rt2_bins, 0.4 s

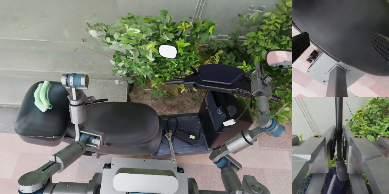R 660 -579 1191, 96 -25 -16, -28 -90 -32, 8. L 460 369 915, 1 0 -100, 66 -75 0, 92. Camera 18 3 1984, 47 1 -89, 5 -100 2

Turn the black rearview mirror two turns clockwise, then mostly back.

0 138 120 125 144 135 119 244 128 128 128 128 128 128 3
